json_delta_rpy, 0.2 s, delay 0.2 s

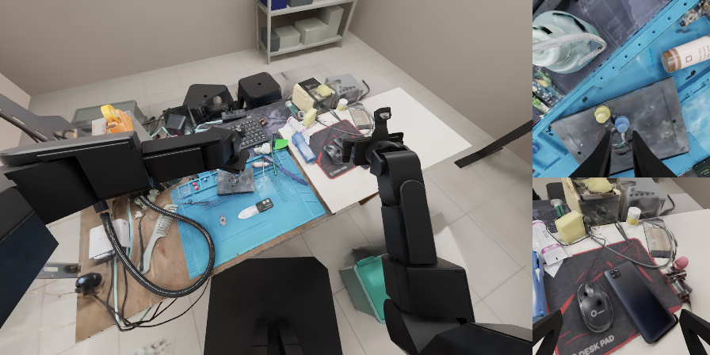R 555 -270 158, 84 -9 -54, 0 -99 16, 99. L 534 116 46, 7 -3 -100, -31 -95 1, 17. Base. Camera 217 23 565, 48 -2 -87, -3 -100 0

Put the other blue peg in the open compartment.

{"left": {"position": {"x": -0.8, "y": 0.3, "z": -0.9}, "rotation": {"roll": 0.2, "pitch": 0.0, "yaw": -0.2}, "grip": 0.18}}
